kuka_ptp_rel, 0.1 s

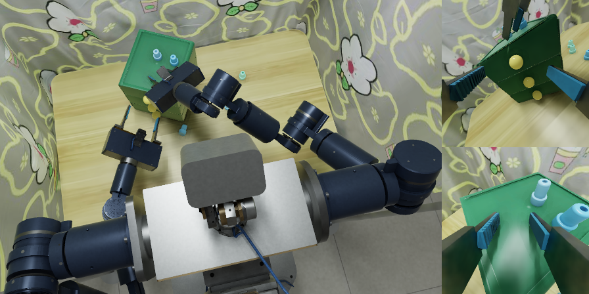R joints 151 -116 -128 -67 4 76 22, 489 110 247, 70 40 -58, 50 -87 0, 43. L joints 114 105 87 112 -58 -30 -75, 380 182 206, 91 -34 -21, -40 -76 -50, 92. Camera -36 22 1227, 25 -5 -97, -21 -98 0

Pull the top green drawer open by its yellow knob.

R: PTP_REL {A1 -0.51, A2 0.54, A3 -0.10, A4 -0.73, A5 0.37, A6 -0.74, A7 -0.17}
R: GRIP(42.2)
L: GRIP(91.6)
